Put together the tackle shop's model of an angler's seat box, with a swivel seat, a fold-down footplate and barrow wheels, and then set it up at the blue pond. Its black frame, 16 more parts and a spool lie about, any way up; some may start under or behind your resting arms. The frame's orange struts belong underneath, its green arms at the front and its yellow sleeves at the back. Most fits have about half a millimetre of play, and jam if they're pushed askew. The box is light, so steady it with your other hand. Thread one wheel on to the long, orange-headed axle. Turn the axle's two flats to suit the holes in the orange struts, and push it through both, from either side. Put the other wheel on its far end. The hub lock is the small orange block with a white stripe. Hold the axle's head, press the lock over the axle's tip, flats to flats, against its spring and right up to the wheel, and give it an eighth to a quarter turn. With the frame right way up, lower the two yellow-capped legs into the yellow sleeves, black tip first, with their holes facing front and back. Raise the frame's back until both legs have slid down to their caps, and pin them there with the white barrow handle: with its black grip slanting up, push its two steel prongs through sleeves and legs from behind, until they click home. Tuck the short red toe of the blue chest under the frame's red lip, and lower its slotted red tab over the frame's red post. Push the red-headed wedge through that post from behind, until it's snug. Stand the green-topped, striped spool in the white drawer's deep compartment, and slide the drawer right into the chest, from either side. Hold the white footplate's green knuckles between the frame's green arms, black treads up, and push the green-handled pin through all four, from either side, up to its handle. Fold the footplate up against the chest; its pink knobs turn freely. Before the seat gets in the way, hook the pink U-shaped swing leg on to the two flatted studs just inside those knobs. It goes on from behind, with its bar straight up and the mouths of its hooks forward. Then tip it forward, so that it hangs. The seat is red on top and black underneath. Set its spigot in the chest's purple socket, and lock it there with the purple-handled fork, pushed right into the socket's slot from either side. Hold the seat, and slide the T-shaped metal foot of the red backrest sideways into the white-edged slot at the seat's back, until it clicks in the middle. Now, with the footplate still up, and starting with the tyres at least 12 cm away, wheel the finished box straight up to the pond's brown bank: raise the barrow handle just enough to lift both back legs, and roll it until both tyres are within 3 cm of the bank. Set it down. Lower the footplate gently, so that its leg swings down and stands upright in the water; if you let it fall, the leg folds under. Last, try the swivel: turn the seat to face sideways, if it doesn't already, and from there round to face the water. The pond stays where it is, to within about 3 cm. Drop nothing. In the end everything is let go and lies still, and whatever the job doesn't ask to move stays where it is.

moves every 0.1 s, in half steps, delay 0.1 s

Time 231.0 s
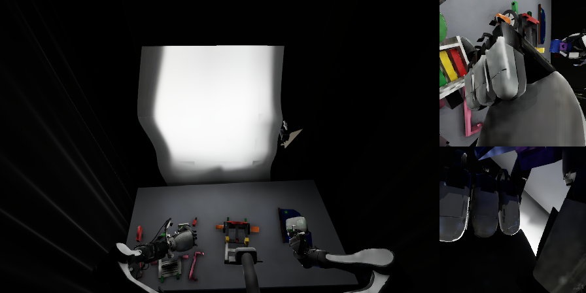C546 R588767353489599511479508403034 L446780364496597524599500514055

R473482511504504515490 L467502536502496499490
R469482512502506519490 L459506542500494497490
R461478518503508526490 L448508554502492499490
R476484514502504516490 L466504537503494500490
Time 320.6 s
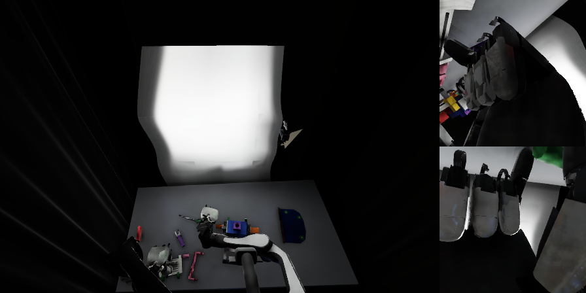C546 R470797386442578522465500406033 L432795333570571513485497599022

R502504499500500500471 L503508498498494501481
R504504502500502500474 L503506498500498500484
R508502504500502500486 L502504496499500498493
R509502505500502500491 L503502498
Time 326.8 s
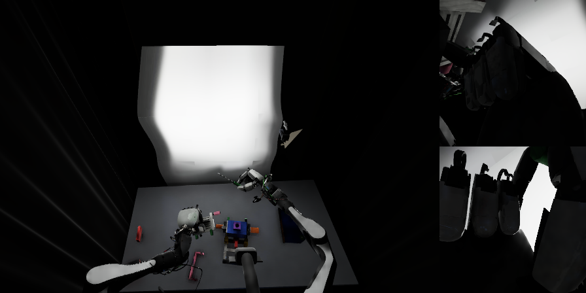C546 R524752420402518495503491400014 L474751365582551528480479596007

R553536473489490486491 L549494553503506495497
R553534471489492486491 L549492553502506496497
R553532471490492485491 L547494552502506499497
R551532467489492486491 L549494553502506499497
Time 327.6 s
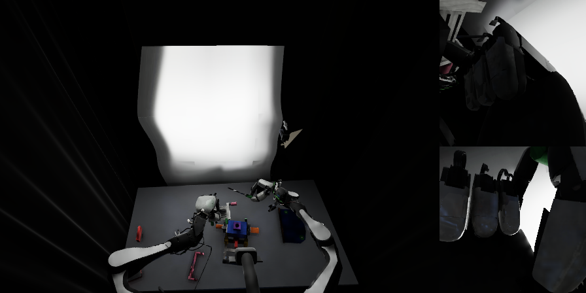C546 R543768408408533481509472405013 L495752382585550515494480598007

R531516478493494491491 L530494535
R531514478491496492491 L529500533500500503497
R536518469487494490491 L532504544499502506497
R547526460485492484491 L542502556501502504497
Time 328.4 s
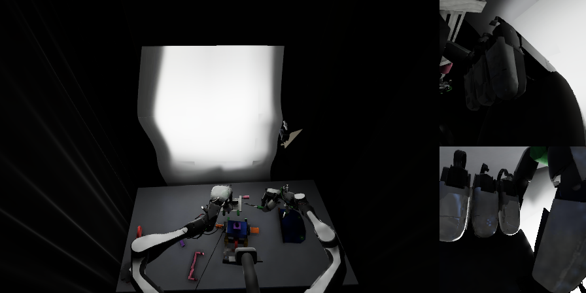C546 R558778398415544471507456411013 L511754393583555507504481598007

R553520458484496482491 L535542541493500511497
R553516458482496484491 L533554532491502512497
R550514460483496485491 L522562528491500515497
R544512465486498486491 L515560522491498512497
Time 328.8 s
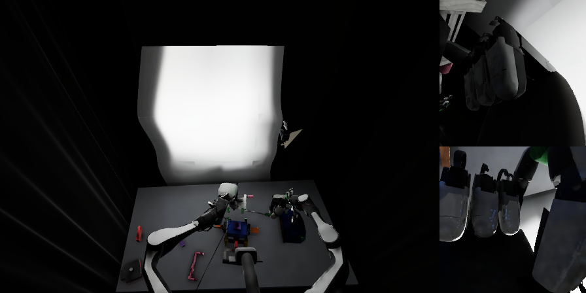C546 R570784389422551463501443418013 L519764402578563502509486599007

R535508470489498489491 L508552519493496511497
R530504476491498492491 L504542518495498509497
R524502481492500493491 L500532516495496507497
R514500486493500495491 L496522514497496505497
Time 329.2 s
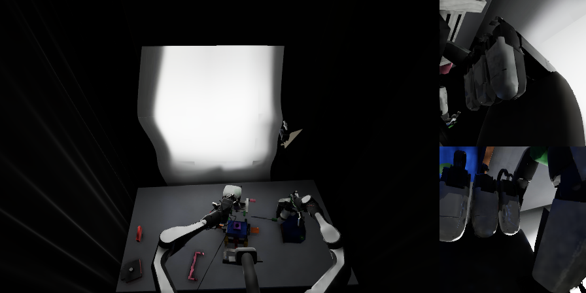C546 R578786384427555460496437422013 L522773403573568497512491599007

R501504492 L489518509498494504497
R492506496 L487516506500494503497
R488510497500498500491 L481514505501494502497
R486510498 L481512505501494502497
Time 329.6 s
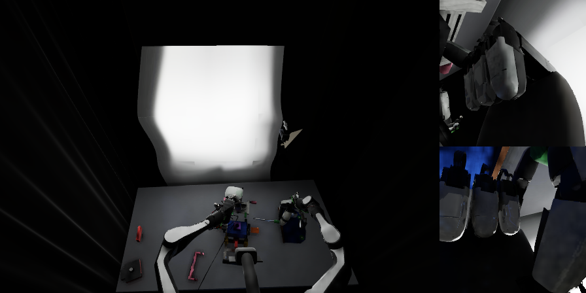C546 R581787382428556459493435424013 L524778403572569495513494599007

R486512498497498500491 L479512506501494504497
R485512497 L481510508501494502497
R482508496 L482508506501494502497
R486502498 L479502509502494503497
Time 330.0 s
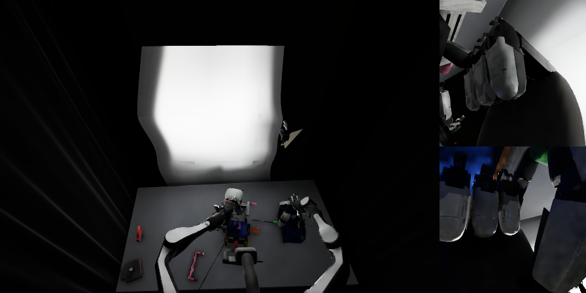C546 R579790381429556458493435425013 L524781402572570495513494599007

R490498500 L480498511501494502497
R493496501 L482496512501494502497
R493496501 L482496512501494502497
R490496500 L482494512501494502497
R493498501 L485494510
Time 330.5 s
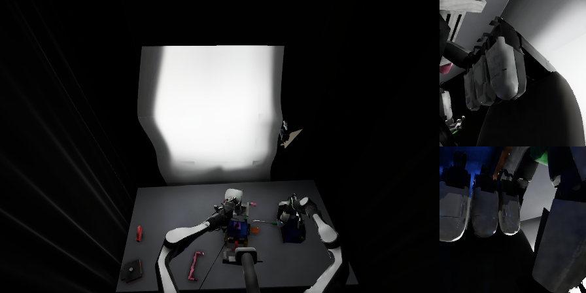C546 R579791381429556457493434425013 L524782402571570495513494599007

R493498501 L491496505
R497498500 L492500503
L494500502
hold
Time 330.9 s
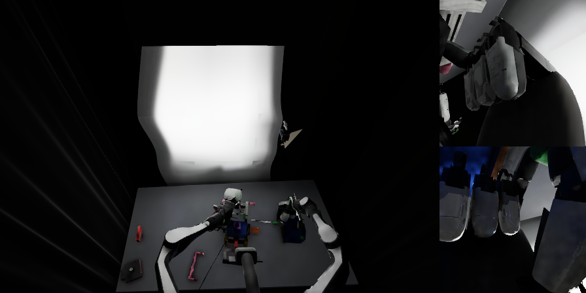C546 R579791381429556457494434425013 L523781403571570496511494599007

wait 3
R493500501500498503491 L500504497
R487498500499494506491 L502508493502498499497
R486498501501494507491 L502508493
R484500502501496507491 L502510493
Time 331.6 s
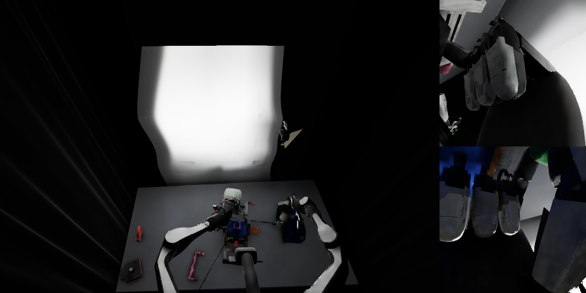C546 R577790381429554455497434425013 L522781403571570498510493599007

R486500501501496507491 L502510493
R490502500501496507491 L501508494
R494502499 L502504496
L503502498
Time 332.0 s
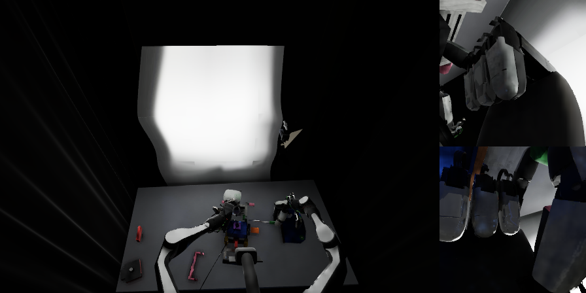C546 R574790382427551454503435424013 L522783402571570498510493599007

hold
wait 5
R493500501 L498500501501498504497
R488500501 L496498501503498510497
R490500500 L497498502502498509497
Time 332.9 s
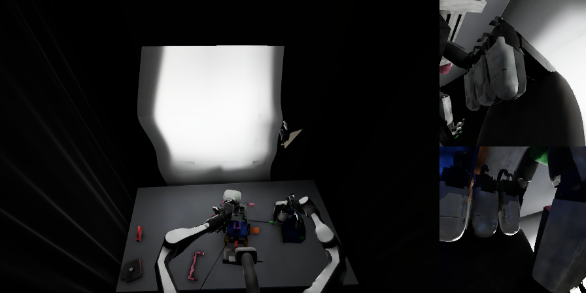C546 R575790382427551454502435424013 L521783402570572499509493599007

R494500502 L503500500501500507497
R496500501 L506504498
L506506498
L503504500
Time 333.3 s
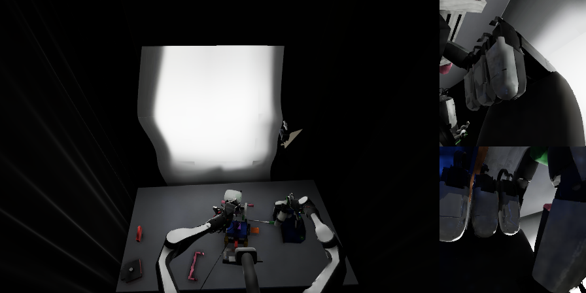C546 R574790382427551454502435424013 L521784402567574499510493599007

L501502502
L504500502
L506500501
L501502502500500497497
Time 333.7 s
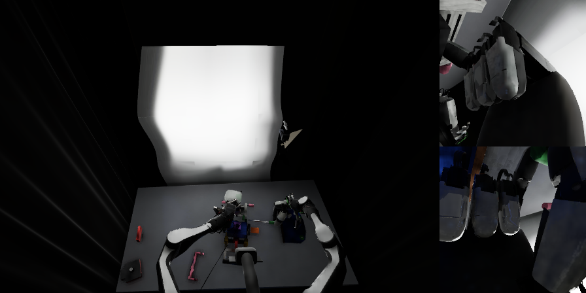C546 R574790382427551454502435424013 L522784402567575499509493599007

L494504502499500493497
L490508503499500493497
L493510501499500493497
L497510500
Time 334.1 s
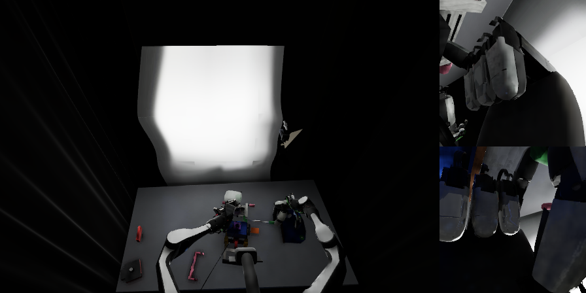C546 R574790382427551454502435424013 L523785402571571499509493599007

L500510500500502500497
L500508500
L498508501
L498506501
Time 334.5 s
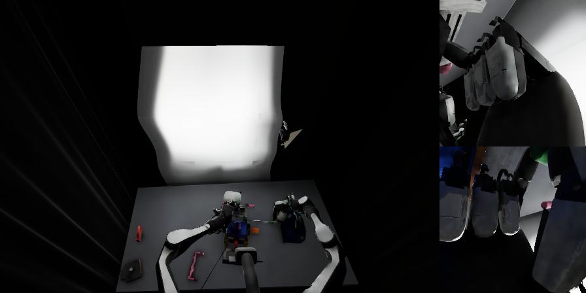C546 R574790382427551454502435424013 L522786402572570499509493599007

L498504501
hold
hold
hold
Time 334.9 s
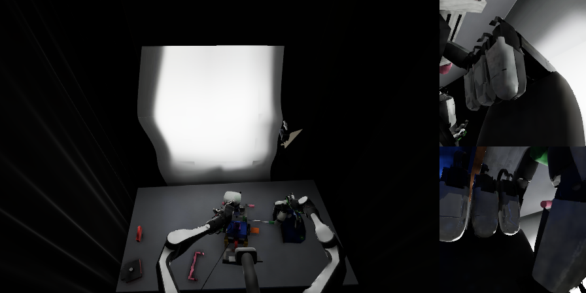C546 R574790382427551454502435424013 L522787402572570499509493599007

hold
R497500500
R496500501
R490500500
R486500501
R483500501
R484500500
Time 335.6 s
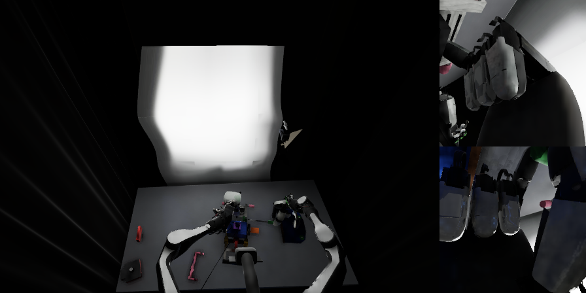C546 R573790382427551454502435424013 L522787402572570499509493599007

R483500501
R483500501
R484500502
R481500502
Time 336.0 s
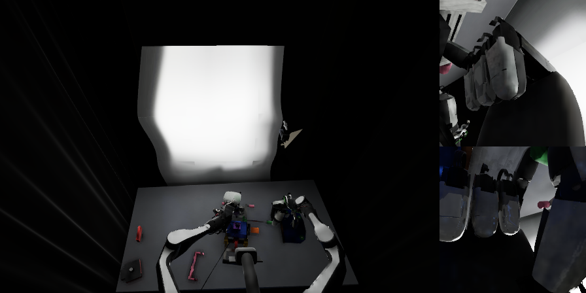C546 R571790382428552454502435424013 L522787402571570499509493599007

R486500501
R490500500
R494500499
hold
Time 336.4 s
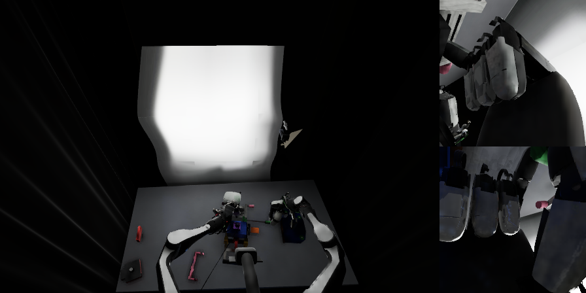C546 R569790383428552454502435424013 L522787402571570499509493599007

hold
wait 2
R491498502
R484498502
R478498502
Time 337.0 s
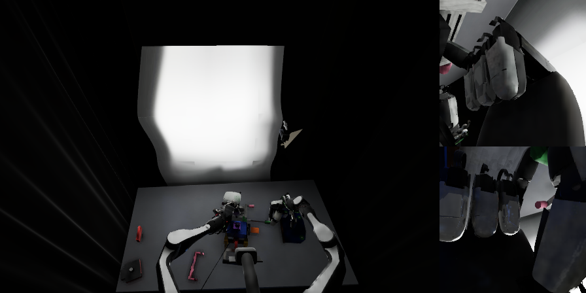C546 R568790383428552454502435424013 L522787402571570499509493599007

R474500503
R467500503
R460500504
R461500503
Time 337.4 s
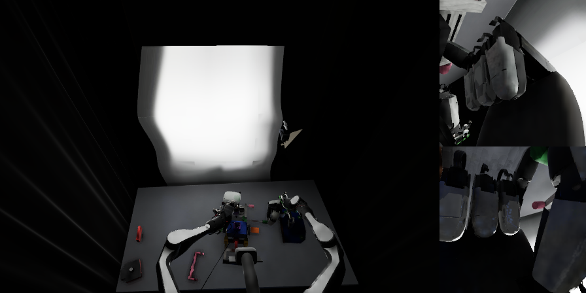C546 R564790383428552454501435424013 L522787402571570499509493599007

R462500504
R476500501
R477502500
R478502502
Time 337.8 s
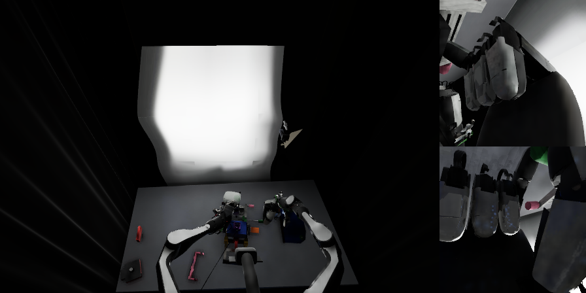C546 R559790384428552454502435424013 L522787402571570499509493599007

R476500501
R483500501
R484502500
R483502501
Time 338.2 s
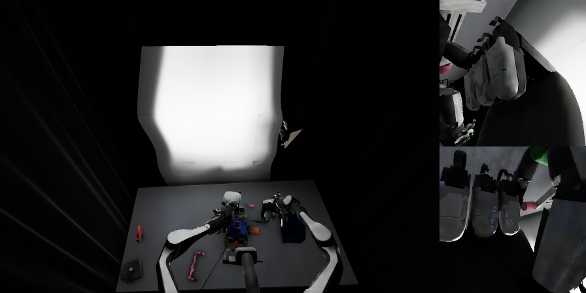C546 R557790384428552454502435424013 L522787402571570499509493599007

R480500501
R480500501
R486500501
R492502499
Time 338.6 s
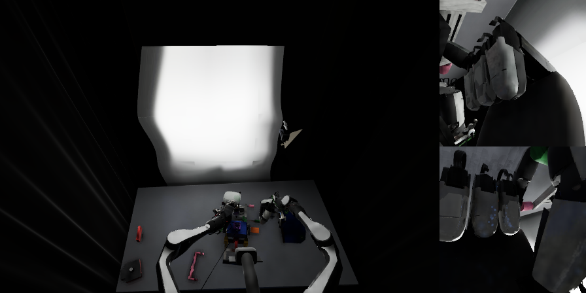C546 R554790384428552454502435424013 L522787402571570499509493599007

R494502499
hold
hold
hold
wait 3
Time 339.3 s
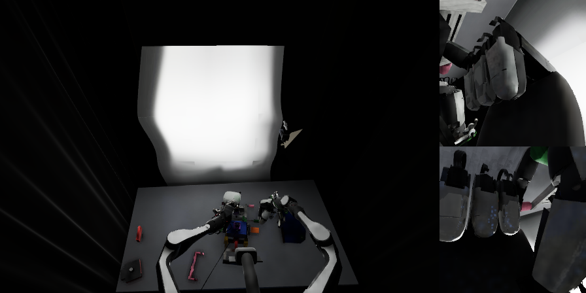C546 R553790384427551454502435424013 L522787402571570499509493599007

hold
R496500501
R491500502
R488500501
R486500501
R486500501
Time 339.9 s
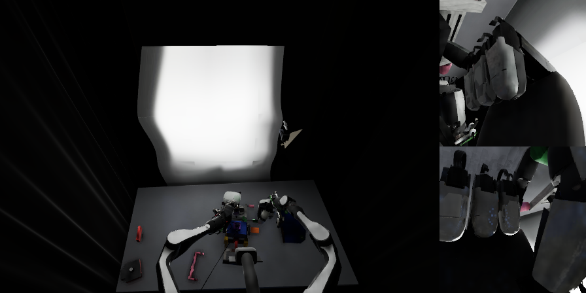C546 R551790385427551454502435424013 L522787402571570499509493599007

R486500501
R486498501
R486498501
R486500501
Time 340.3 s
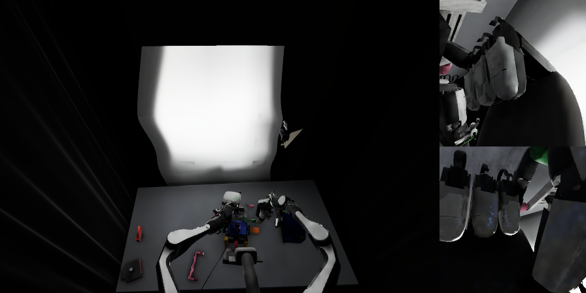C546 R549790385427551454502435424013 L522787402571570499509493599007

R486500501
R486500501
R486500501
R490500500
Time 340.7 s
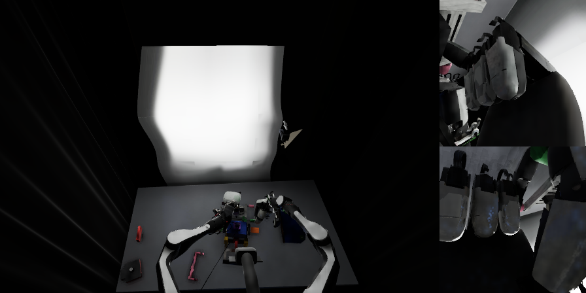C546 R547790385427551454502435424013 L522787402571570499509493599007

R493500501
R496500501
hold
R494500499 L498502501494500499497
R490500500 L500504503488500501497
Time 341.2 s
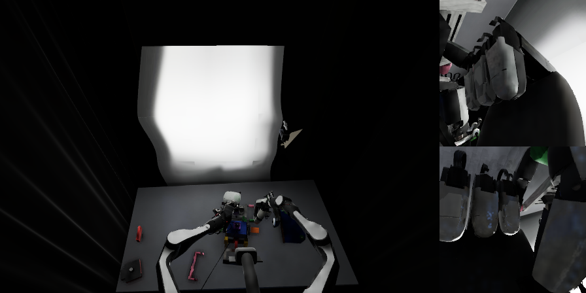C546 R547790385427551454502435424013 L522787402571570498509493599007

R488500501 L500506503484500502497
R486500501 L502506503483500501497
R483500501 L504506502483500498497
R481500502 L504506502483500498497
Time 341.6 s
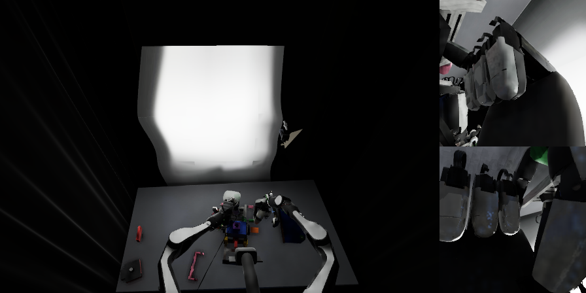C546 R546790385428552454501435424013 L521789402570571491509503600007

R480500501 L506504501487500500497
R478500502 L507502499490500497497
R478500502 L509500498
R477500500 L507498499
